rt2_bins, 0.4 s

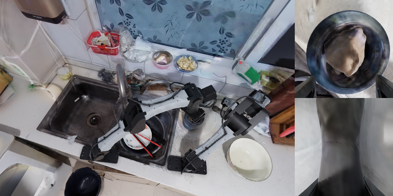R 311 -471 199, 12 30 -95, 87 -49 -4, 40. L 232 -230 309, 12 -25 -96, -74 -67 9, 64. Camera -155 -16 1065, 52 3 -85, 11 -99 3

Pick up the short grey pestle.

0 125 138 163 143 126 109 255 128 143 136 122 150 132 86
